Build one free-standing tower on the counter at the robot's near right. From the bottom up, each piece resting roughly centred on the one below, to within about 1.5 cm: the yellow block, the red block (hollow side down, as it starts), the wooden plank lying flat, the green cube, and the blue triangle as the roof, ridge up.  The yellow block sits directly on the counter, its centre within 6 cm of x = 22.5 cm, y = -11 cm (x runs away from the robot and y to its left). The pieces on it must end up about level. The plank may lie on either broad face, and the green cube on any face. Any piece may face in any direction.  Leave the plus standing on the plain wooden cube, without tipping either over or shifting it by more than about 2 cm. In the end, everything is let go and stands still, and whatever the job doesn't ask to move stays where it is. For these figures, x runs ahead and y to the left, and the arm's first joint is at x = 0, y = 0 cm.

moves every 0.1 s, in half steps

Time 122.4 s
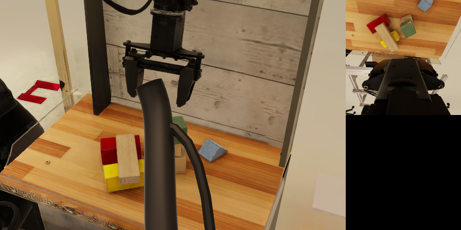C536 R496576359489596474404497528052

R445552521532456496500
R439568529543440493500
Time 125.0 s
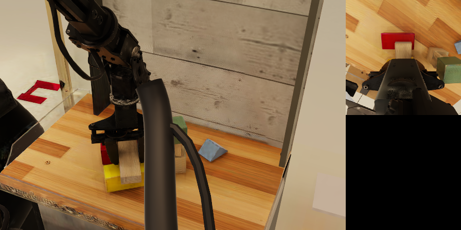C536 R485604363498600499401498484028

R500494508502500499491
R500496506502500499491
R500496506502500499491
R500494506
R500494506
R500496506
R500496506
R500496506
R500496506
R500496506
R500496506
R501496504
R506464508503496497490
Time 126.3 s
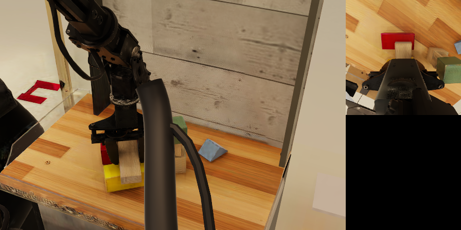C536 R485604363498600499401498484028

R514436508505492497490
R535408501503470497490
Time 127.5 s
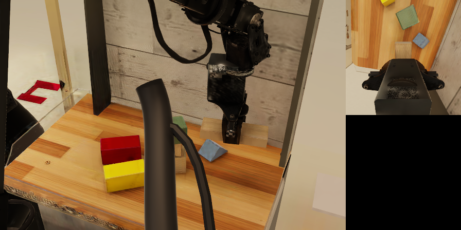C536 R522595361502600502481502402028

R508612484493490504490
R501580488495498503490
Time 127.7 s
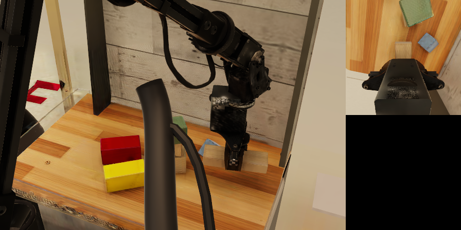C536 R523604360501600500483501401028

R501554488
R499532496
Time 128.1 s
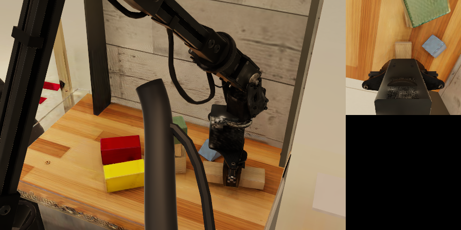C536 R523610360500600500484500401028

R499506498
hold
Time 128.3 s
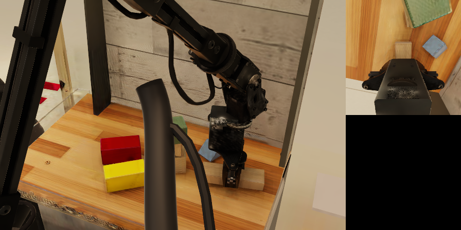C536 R523611360500600500484500401028

hold
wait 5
R500498500500500500515
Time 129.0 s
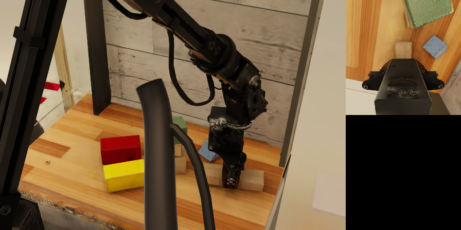C536 R522611360500600499484499401029

R500498500500500500515
R501498498500500500511
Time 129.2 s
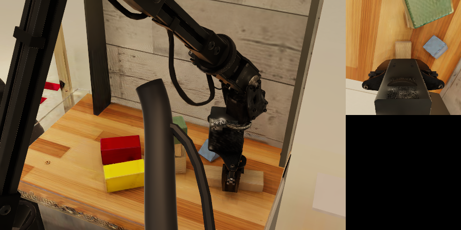C536 R522611360500600499484499401041

hold
R506462508503500497500
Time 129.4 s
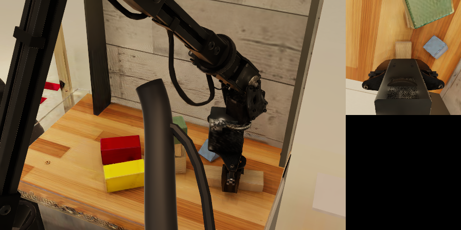C536 R522611360500600499484499401042

R513426514505500495500
R494392513503490495500
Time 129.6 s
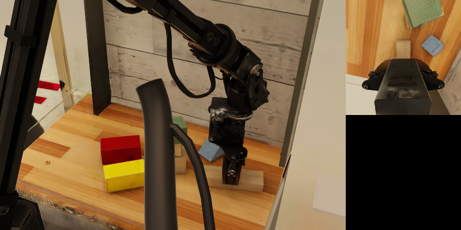C536 R522607360499600499484499401042

R476372512503482495500
R430392500502474501500
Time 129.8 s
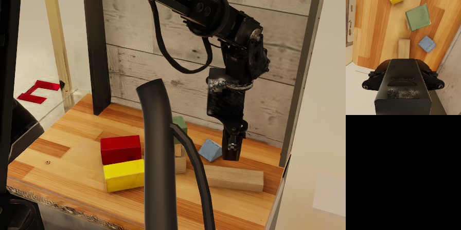C536 R520593360501600500490500401042

R388418495501468504500
R365460495501468502500
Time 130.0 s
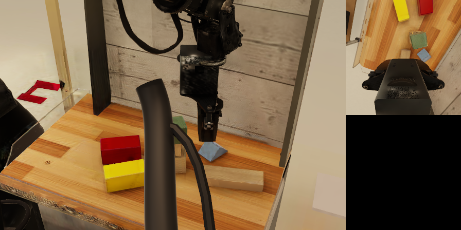C536 R509587359500600499501499400042

R361488503506468500500
R371532503504466501500
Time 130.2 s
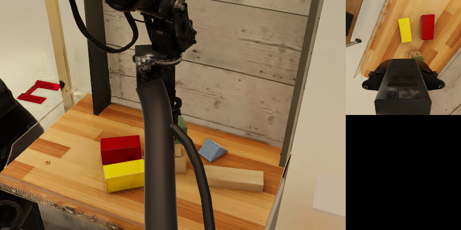C536 R496588359500600500512500401042

R384562502499468502500
R420570498497478503500
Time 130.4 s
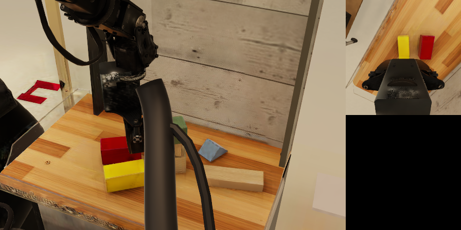C536 R489592359500600501519501402042

R452562500497486503500
R484546498497496503500
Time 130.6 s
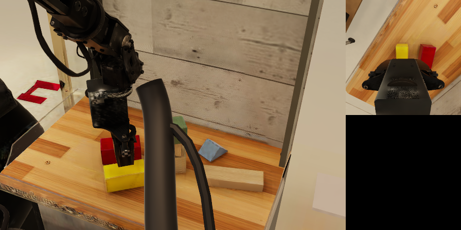C536 R484599359500600501524501403042

R497530497498498501500
R501512498
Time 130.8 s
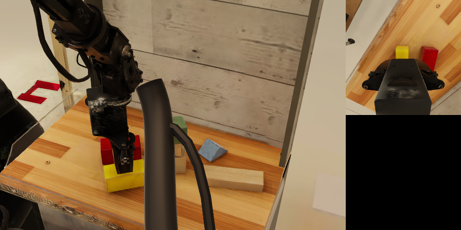C536 R484601359499600500524501403042

R499504498
hold
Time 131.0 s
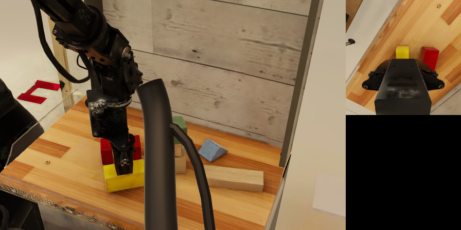C536 R484602359499600500524500403042

hold
R500518500500498500500
R500532500500496500500
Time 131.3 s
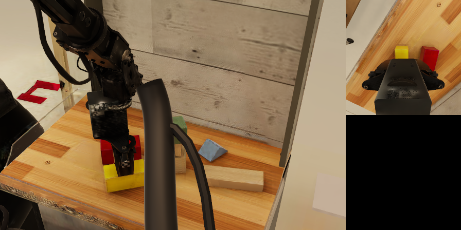C536 R484604360500600501525501403042

R499540496
R497540495
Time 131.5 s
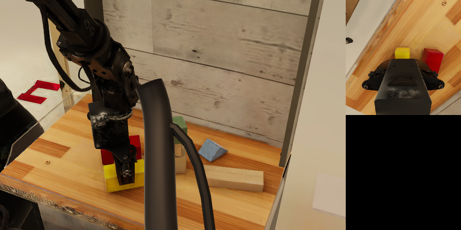C536 R484607359500600501526501403042

R499524498498500501477
R499508498498500501477
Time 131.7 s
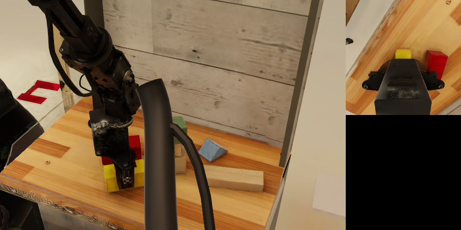C536 R484609359500600500526500403032

R500500500500500500487
R500500500500500500491
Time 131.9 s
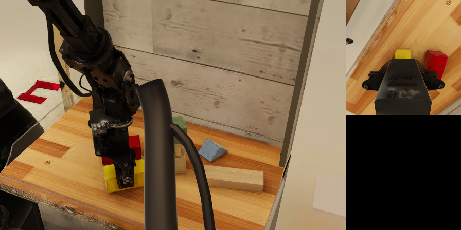C536 R484609359500600500526500403029

R500500500500500500491
R500500500500500500491
R511470505502510499490
R522440510505520495490
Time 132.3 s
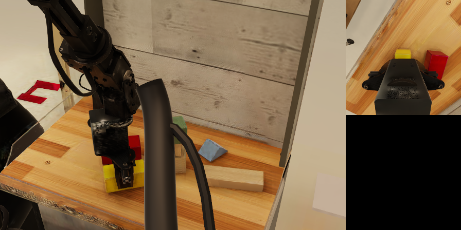C536 R484608358500600499523499403029

R542424490505538497490
R561418473507554498490
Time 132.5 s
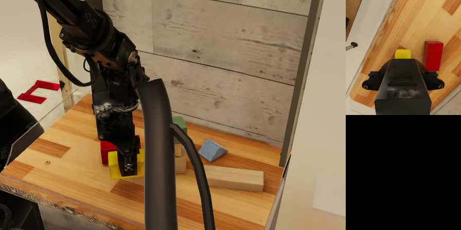C536 R486603358500600500515499401029

R574440455504566499490
R581462451504568499490
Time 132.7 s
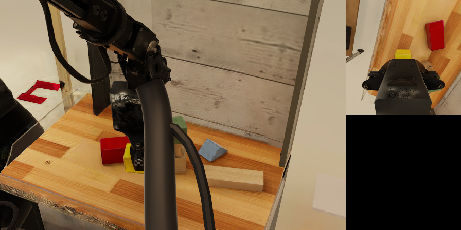C536 R494596353501600501488501401029

R587498446502570501490
R587522446500570500490
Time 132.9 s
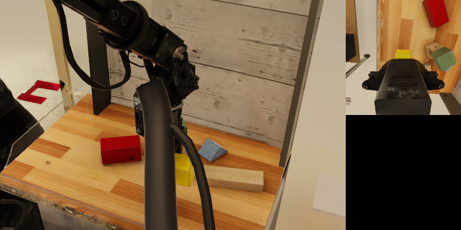C536 R502596348501600501464501407029

R566546447497562503490
R545566448495550505490
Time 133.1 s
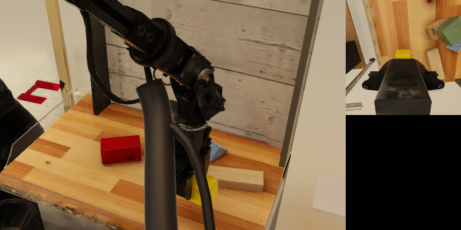C536 R507599345501600501450501413029

R524556463497536505490
R512542478497524503490
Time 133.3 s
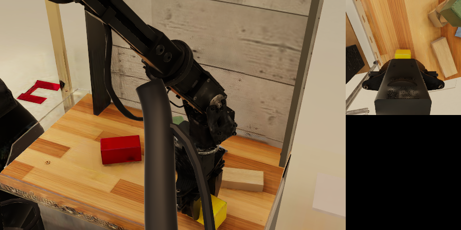C536 R510606341500600500438500421029

R504524493499512502490
R498516501499502502490
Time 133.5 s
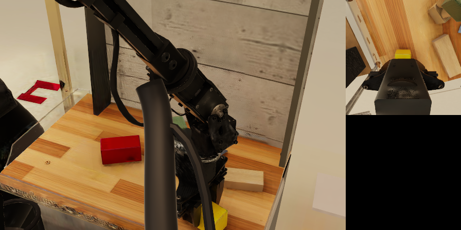C536 R510608341500600500436500423029

R499508502
hold
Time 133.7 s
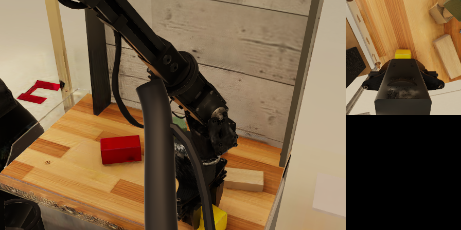C536 R510609341499600499436499423029

hold
hold
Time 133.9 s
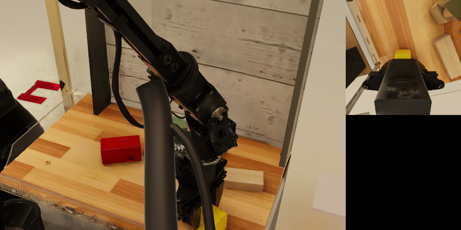C536 R510609341499600499436499423029

R500498500500500500518
R500498500500500500518
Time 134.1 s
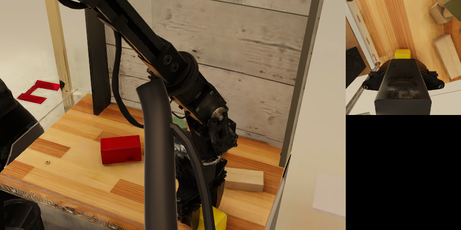C536 R510609341499600499436499423039

R500498500500500500513
hold
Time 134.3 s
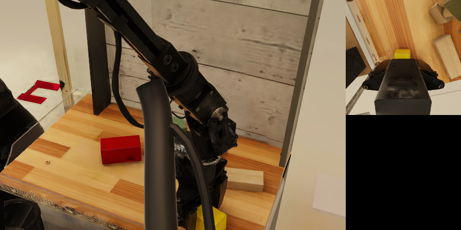C536 R510609341499600499436499423046

R506466508503496497500
R514436516505494495500
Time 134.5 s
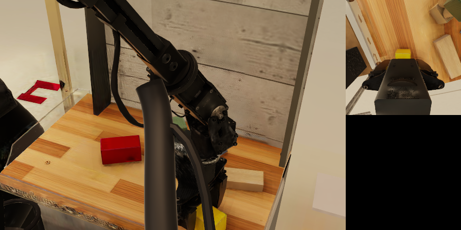C536 R510607341499600499436499423046

R495406528505480495500
R475388539503464495500
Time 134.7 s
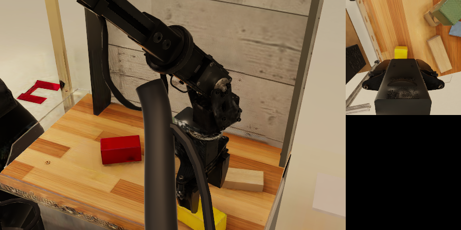C536 R509598343499600500442499419046

R442404563503448497500
R421426587505438497500
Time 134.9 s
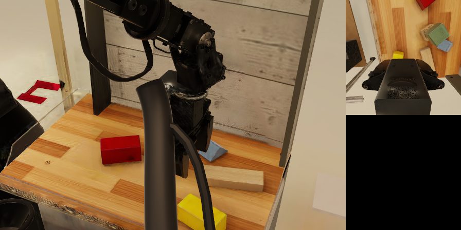C536 R504589350500600501457501410046

R405470595500430500500
R400502598496428501500
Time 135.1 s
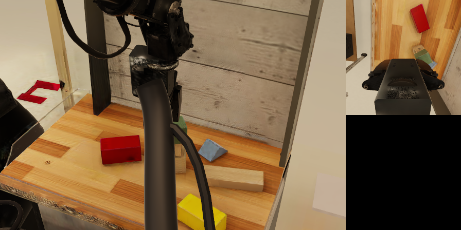C536 R496586359501600503479503402046

R405532595498436501500
R410556592499442502500
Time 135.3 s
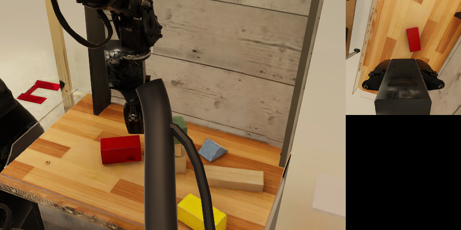C536 R488590368501600501499501400046

R434562561499456502500
R454560533499468504500
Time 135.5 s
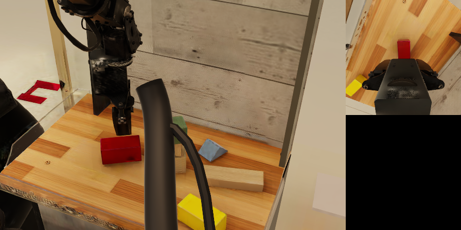C536 R483596373500600502514502401046

R481546503496486501500
R495536486492500500500
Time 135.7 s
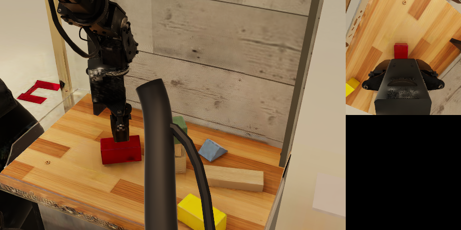C536 R482599374499600502517502401046

R499518489
R500508494
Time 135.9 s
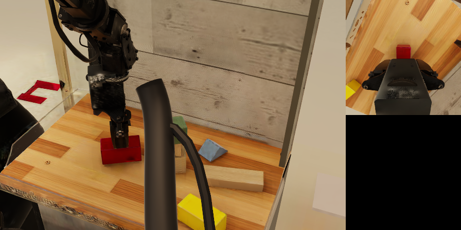C536 R482601373499600500517500401046

hold
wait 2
R500518500
